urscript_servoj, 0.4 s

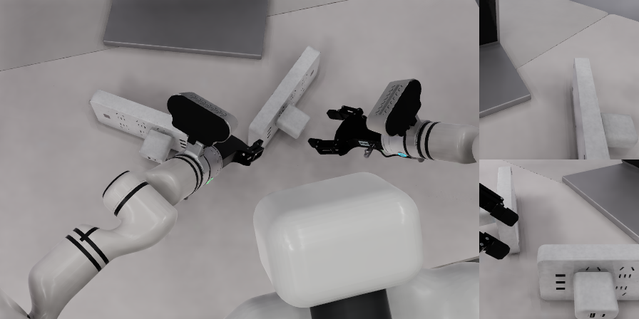R joints 15 83 -133 -83 -83 -14 128, 403 -157 89, 57 54 -62, 69 -73 -1, 62. L joints -30 -103 130 92 150 38 -193, 406 -7 120, 51 -54 -67, -74 -68 0, 51. Camera -40 108 1031, 41 -10 -91, -24 -97 0
servoj([0.2535, 1.4556, -2.3232, -1.4412, -1.4509, -0.2398, 2.2331]) # right
rq_move(5) # right
servoj([-0.5202, -1.8034, 2.2713, 1.5984, 2.6191, 0.6699, -3.3698]) # left
rq_move(47) # left

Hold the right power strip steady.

halt
